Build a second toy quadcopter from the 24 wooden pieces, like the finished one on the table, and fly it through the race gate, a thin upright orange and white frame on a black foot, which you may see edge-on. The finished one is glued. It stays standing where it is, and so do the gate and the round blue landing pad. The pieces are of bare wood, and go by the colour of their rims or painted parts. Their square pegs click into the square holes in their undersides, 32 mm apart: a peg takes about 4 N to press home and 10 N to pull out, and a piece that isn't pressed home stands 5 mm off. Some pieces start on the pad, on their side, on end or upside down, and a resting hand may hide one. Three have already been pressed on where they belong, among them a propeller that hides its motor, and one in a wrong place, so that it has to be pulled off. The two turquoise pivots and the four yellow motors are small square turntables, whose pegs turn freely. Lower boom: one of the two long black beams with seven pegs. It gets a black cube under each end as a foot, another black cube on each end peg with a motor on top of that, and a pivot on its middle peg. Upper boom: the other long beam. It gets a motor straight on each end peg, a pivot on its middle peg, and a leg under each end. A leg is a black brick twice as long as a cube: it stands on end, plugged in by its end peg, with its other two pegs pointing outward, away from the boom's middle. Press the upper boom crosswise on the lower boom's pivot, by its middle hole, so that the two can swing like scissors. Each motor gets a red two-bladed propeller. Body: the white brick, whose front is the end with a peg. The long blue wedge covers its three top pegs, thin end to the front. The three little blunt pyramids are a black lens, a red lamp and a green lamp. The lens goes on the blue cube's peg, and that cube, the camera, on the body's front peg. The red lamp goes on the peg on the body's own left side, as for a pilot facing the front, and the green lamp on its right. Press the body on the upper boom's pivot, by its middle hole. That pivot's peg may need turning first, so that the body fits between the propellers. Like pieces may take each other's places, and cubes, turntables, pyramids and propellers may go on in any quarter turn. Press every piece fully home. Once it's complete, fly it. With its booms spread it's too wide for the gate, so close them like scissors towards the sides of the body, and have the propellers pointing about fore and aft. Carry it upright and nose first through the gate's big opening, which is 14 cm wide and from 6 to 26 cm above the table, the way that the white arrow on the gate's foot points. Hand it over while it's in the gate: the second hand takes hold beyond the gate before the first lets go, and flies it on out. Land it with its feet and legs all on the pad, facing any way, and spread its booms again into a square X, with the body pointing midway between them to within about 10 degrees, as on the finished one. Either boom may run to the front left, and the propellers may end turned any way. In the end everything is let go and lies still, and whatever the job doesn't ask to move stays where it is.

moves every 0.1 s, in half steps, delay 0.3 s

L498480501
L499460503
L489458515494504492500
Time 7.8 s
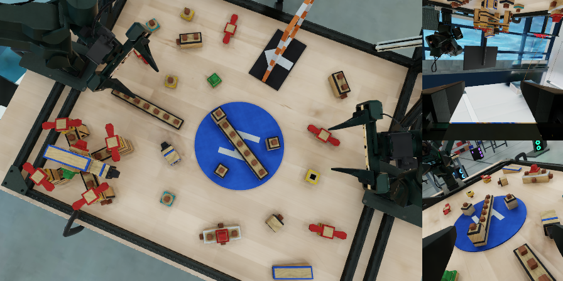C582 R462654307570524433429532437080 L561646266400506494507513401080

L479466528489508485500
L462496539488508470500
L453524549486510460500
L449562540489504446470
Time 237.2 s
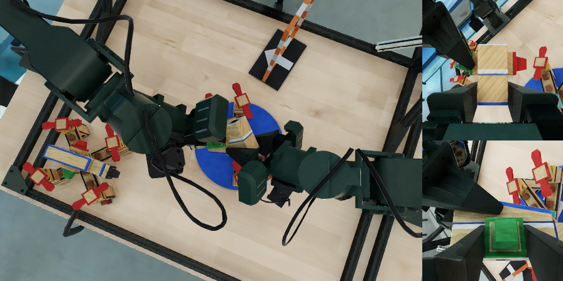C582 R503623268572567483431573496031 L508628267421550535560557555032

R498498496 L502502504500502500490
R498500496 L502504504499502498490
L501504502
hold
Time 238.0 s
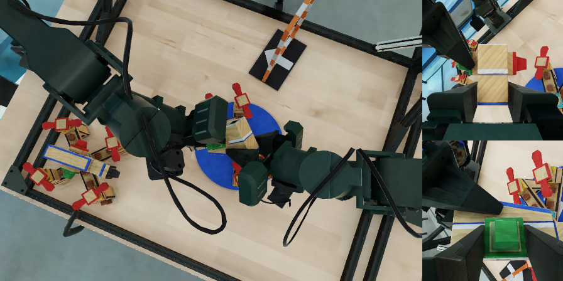C582 R502622267572567484432573496031 L508628267420550534560558556032

hold
R500500500500502500519
R500498500500500500519
R486486503500498500515
R473474509
R453466532486492502500
R440466555470484501500
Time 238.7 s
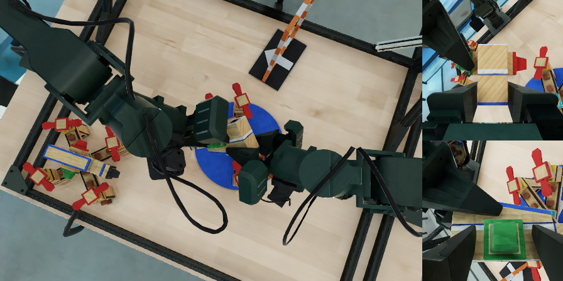C582 R502622268572567485431573496047 L508627267420550534560558555032

R430482576457476505500
R424498583448472506500
R423518581445470508500 L502500499491508504490
R424526579445470508500 L502502504483516505490
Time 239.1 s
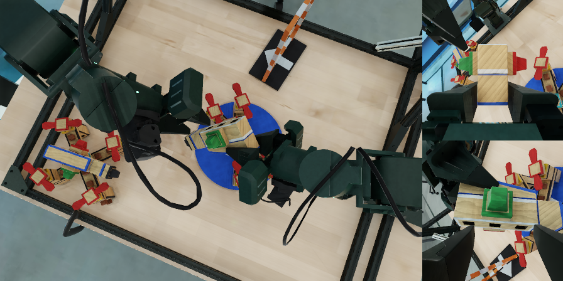C582 R493617275573566482432571482049 L508627267420550534560558555032

R425542570445472508500 L502504506467530509490
R424552563445474508500 L504504509456540514490
R429564553445476508500 L505506511447552519490
R435572546443476508500 L505504513446556522490
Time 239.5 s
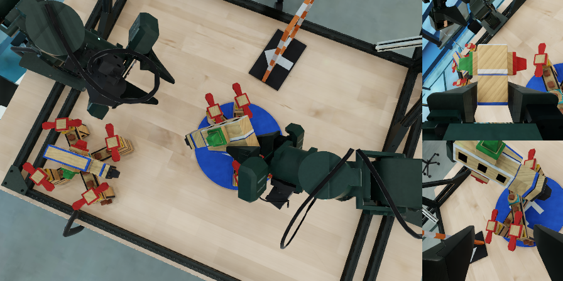C582 R479619290574562475436556448049 L509627268421550536562562549032

R445578535447478509500 L507502512448558526490
R453582528453480511500 L507502512449560529490
R467566515464486508500 L509504511454560530490
R478550509474490506500 L509504511453560532490
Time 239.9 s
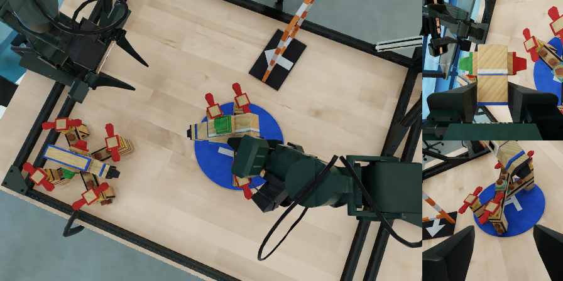C582 R464633303577554465447523418049 L510628270430555545560580497032

R489522505487496501500 L508508510456560535490
R496508502 L508514510459560538490
L507522508463562541490
L507524508464560543490
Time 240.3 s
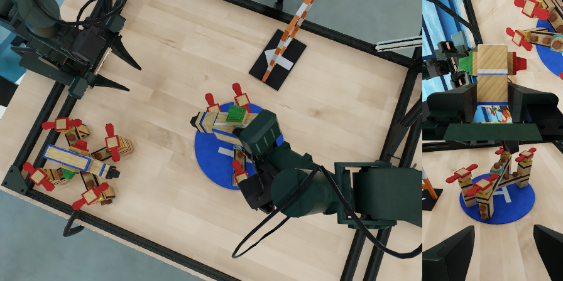C582 R458645306578550461455501411049 L511629271439557555531581450032

L509530507467560546490
L507534506470560549490
L509540507473560550490
L511542506474558552490
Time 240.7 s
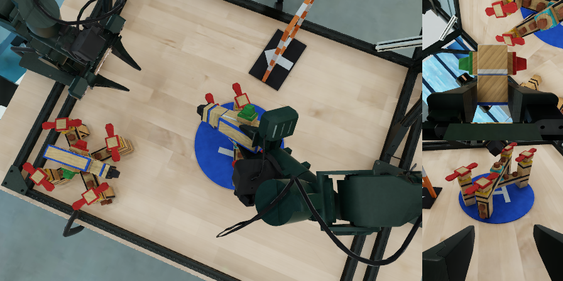C582 R457645306578549461455500410049 L512632273448556564483567428032

L511540506478556557490
L510542504480554558490
L512540502485546554490
L512538502487540548490
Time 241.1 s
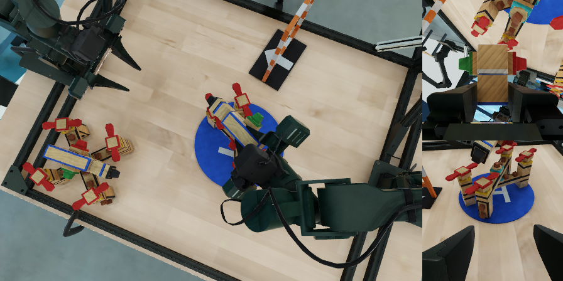C582 R457645306578549461455500410049 L514639274457552574434538435032

L507538501493526531490
L503540503497516519490
L503526501499506507490
L502510499
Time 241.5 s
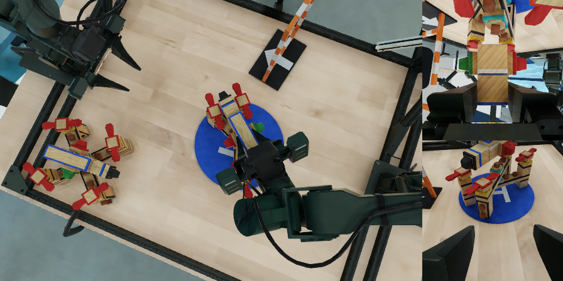C582 R457645306578549461455500410049 L515647275464546581410504458032

hold
hold
hold
L501508497
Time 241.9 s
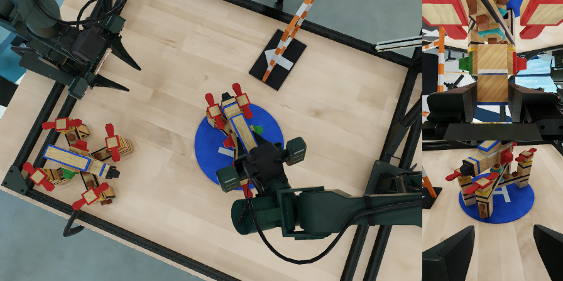C582 R457645306578549461455500410049 L516651275466545582408499462032

L500514496
L501512497
L500508500
L500506500
L501508502
L500506500
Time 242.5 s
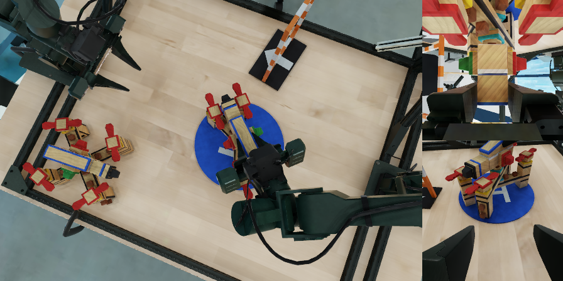C582 R457645306578549461455500410049 L516653275465545582408499462032

L502506499
L501504497
L499504498
L502504499
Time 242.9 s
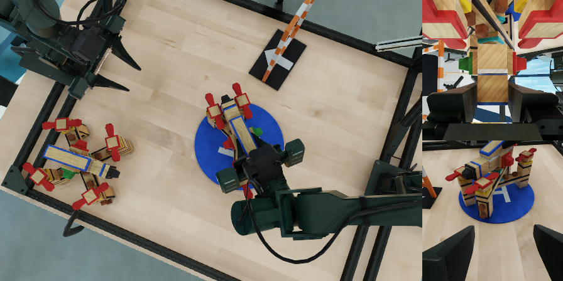C582 R457645306578549461455500410049 L516653275465545582408499462032

L504504498
L504504500
L502502504
L499502503
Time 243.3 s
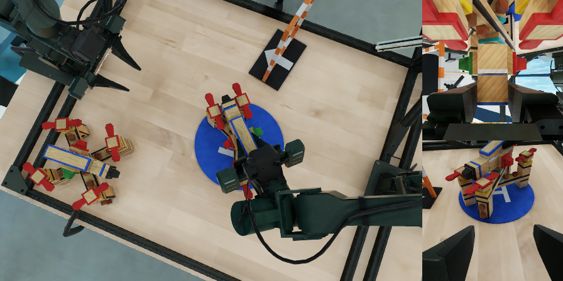C582 R457645306578549461455500410049 L516654275466545583407499462032

L496502502
L497506499
L499510498501500497490
L502514499
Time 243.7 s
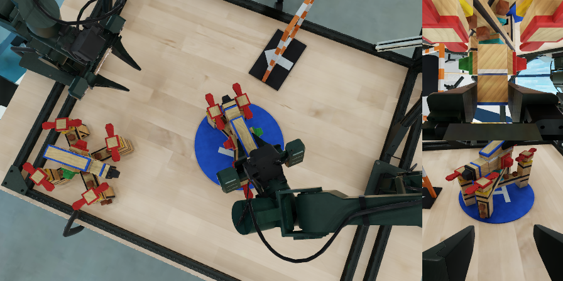C582 R457645306578549461455500410049 L516654275465545582408499462032

L502514499
L502516499498500496490
L502516499
L502512499
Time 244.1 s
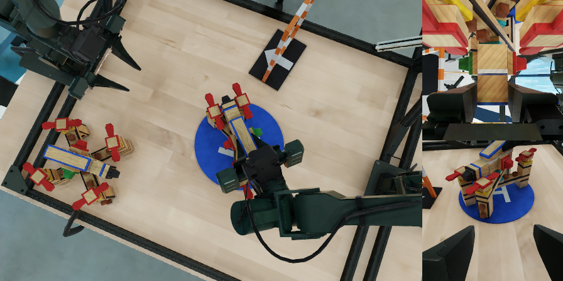C582 R457645306578549461455500410049 L516655275466545583408500462032

L502508499
L502508499
L502506499
L501498502500500500490
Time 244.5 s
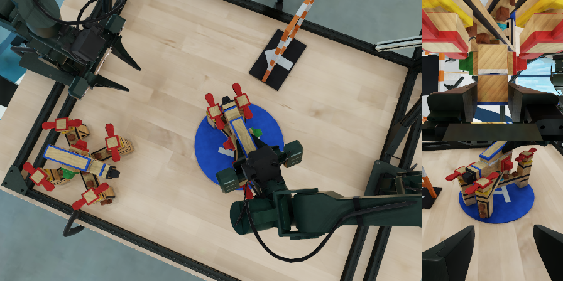C582 R457645306578549461455500410049 L516656275466545583407500462032

L499490503501500502490
L500494500
hold
hold
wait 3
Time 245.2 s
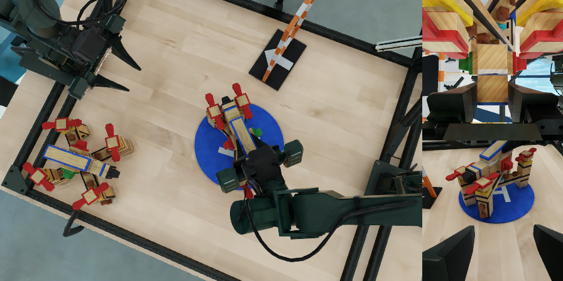C582 R457645306578549461455500410049 L516656275466545582408500462032

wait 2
L500500500
L500502500
L500484500
L501468502
L515458505501498502490
L531456507502494504490
L554468510500490500490
L565476512500486500490
L570484512502486499490
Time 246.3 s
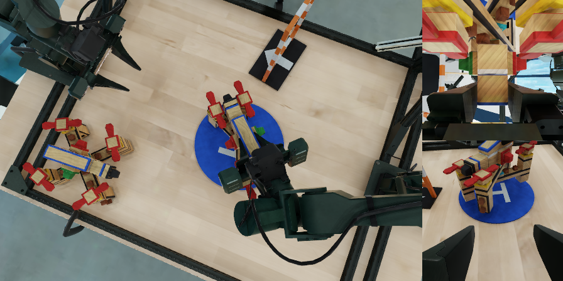C582 R457645306578549461455500410049 L517652275465546582408499461032

L570488512502486499490
L567492511500484500490
L565492512500484500490
L562492514502486499490
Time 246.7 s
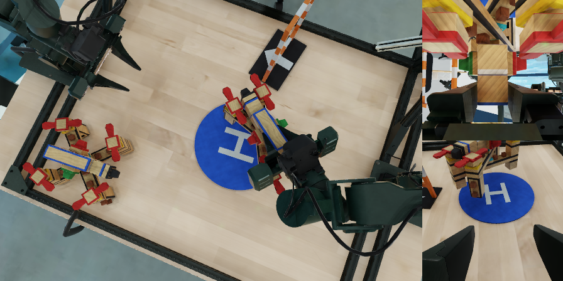C582 R457645306578549461455500410049 L531646277457545578412500452032

L561492516502486499490
L558492520500486500490
L557492522500486500490
L549490525503488501490
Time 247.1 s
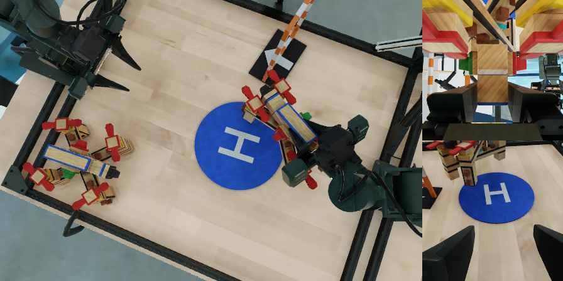C582 R457645306578549461455500410049 L544644280449545573418500443032

L543492526503488501490
L536492524503490501490
L530492520502490499490
L525492520502492499490
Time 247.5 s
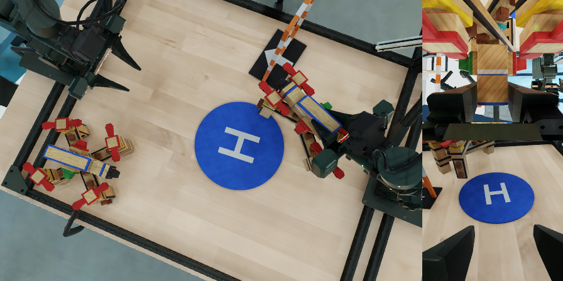C582 R457645306578549461455500410049 L554643284444545569422500437032

L524492521500492500490
L522494521500492500490
L522492521503494501490
L518492518503492501490
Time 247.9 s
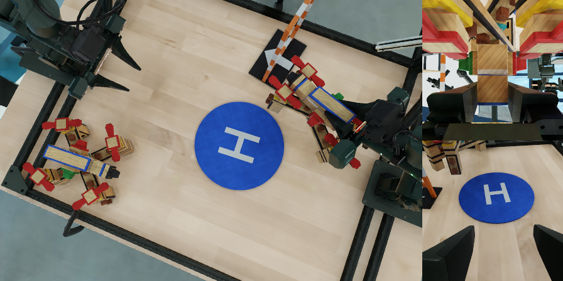C582 R457645306578549461455500410049 L561642288440545566426500432032

L519492520502492499490
L518492523500492500490
L516492524500492500490
L517494525502492499490
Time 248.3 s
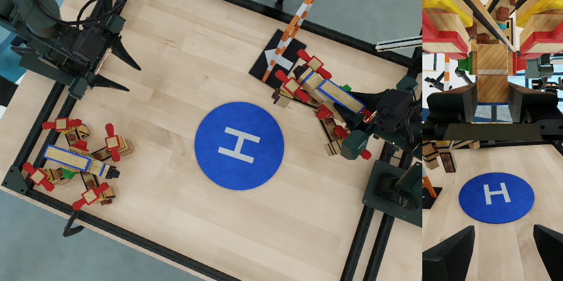C582 R457645306578549461455500410049 L566641293436545562430500429032

L520494527503492501490
L523494530503492501490
L523490530502490499490
L524490533502488499490
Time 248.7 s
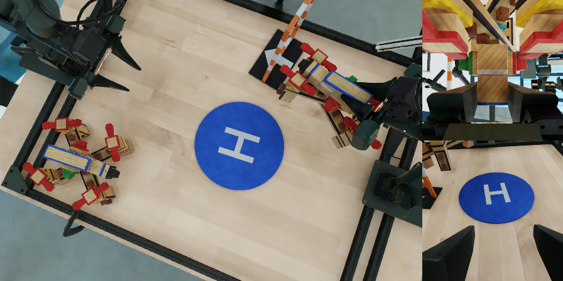C582 R457645306578549461455500410049 L570640297433546559434500425032

L527492539502488499490
L533490543502488499490
L537490548500486500490
L533488543501488502490
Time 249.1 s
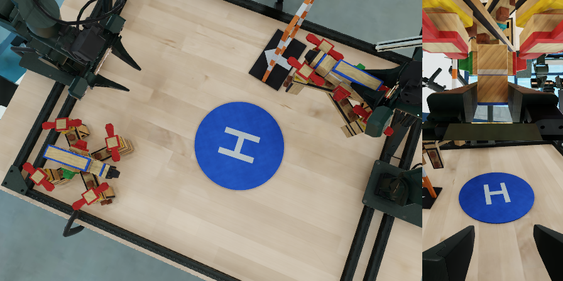C582 R457645306578549461455500410049 L575639304430545555439500421032

L525490535503490501490
L512496519
L505498507
hold
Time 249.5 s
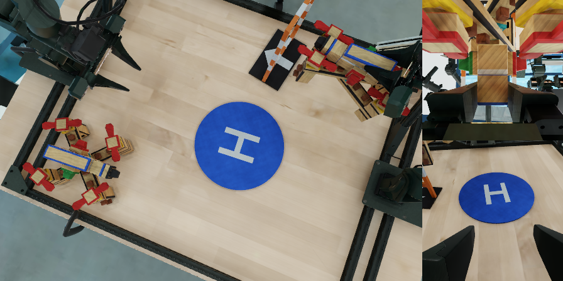C582 R457645306578549461455500410049 L581638312425545549445500416032

hold
hold
L498496501
hold
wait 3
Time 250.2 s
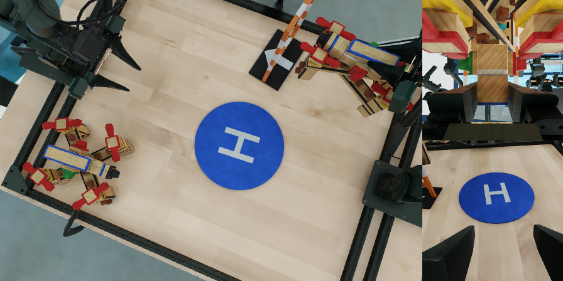C582 R457645306578549461455500410049 L582637314425545548447500415032

R509486501503500501500 L485502511
R517474499 L472504520
R539450499504504500500 L455502532501502502490
R554438500505504502500 L445500540
R577432503506506504500 L436496545
R589434507506506504500 L432494550
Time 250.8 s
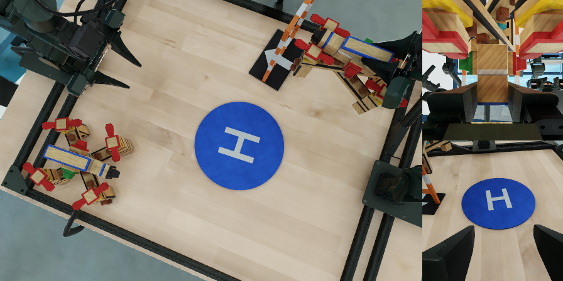C582 R460640306579548461455501411049 L578638316424545548447500415032

R605444518504506505500 L429494548
R611454524502506506500 L427496549
R619462538502506504500 L428496551
R620472546501506502500 L428496551503500501490
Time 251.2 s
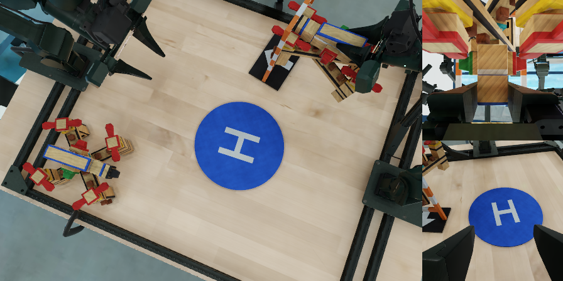C582 R476629307575553460452503412049 L565638325424545548447500415032

R620486561 L436494545
R618494571497504499500 L446496537
R609504581 L472494520
R604512589497504499500 L490496508
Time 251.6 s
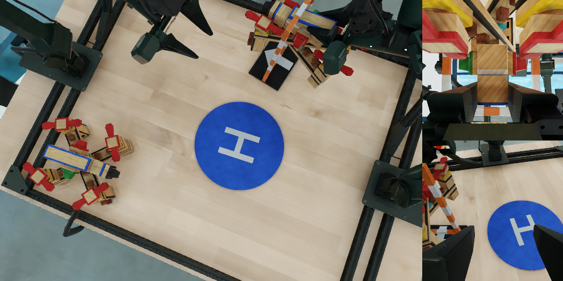C582 R499623315572556458449502414049 L551638335424544548447500415032

R594524593497502497500
R589530595496502495500
R572534581
R560532562498502496500 L500496500
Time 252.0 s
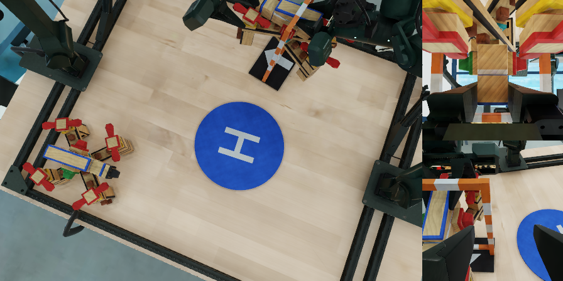C582 R521624331571554456447500415049 L545638339424544548447500415032

R545526525
R536522503
R519510494
R506502498
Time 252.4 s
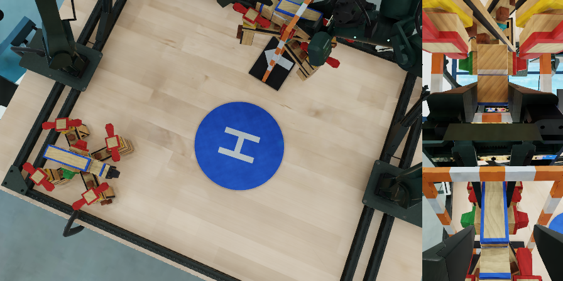C582 R535632346572552454446500416049 L545638339424544548447500415032

hold
hold
hold
hold
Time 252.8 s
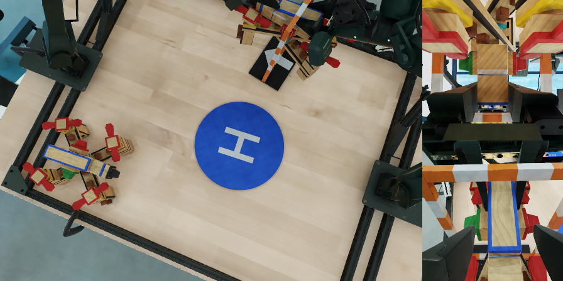C582 R538634345572551454446500416049 L545637339424544548447500415032

hold
R516510491
R528522480
R533524476498500501492
R530520479497500499492
R518510491499500498474
R506504498500500500478
R500500500500500500486
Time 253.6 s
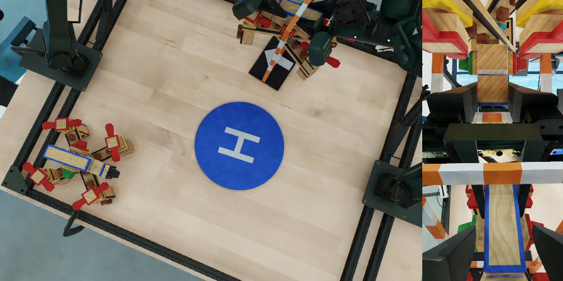C582 R543637342572551453446500416045 L545637339424544548447500415032

R500498500500500500490
R500500500500500500490
R500498500500500500490
hold
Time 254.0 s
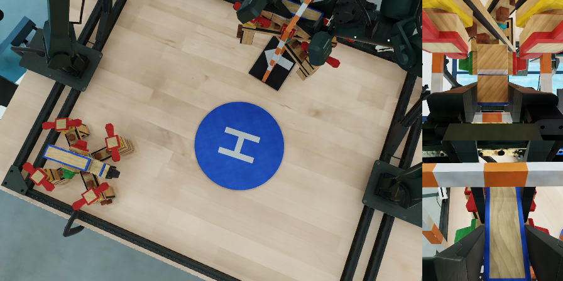C582 R545638341572551453446499416031 L545637339424544548447500415032

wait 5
R500498500 L500500500500500500517
R502494499 L500500500500500500517
R502496499 L502500499500500500513
R502490499 L502506499
R499492498 L502506499
R502492499
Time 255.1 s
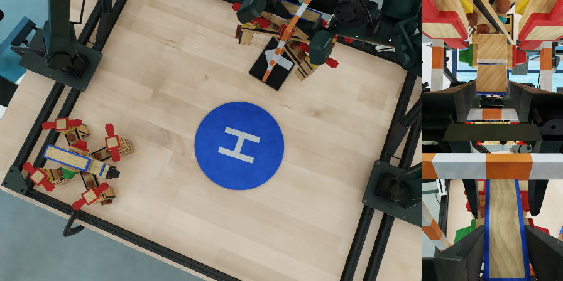C582 R545640341572552454447498415031 L545636339424543549447501415046

R502494499
R499492498
hold
hold
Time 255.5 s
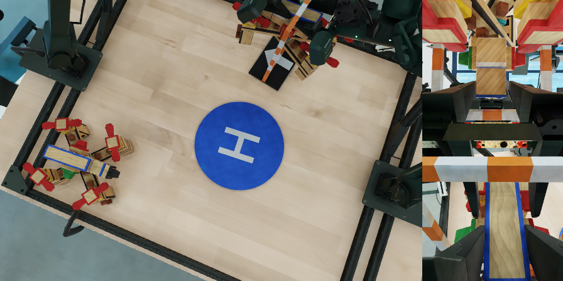C582 R545639341572552454447498415031 L546636339424543548447501415047

hold
hold
hold
hold
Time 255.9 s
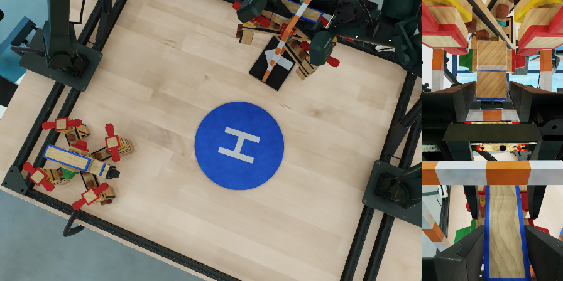C582 R545639341572552454446499416031 L546637339424543548447501415047

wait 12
L514490492
L532484483
L545478467
L548476452499500498500
L529492423494502496500
L509508401491504493500
L493536384487506490460
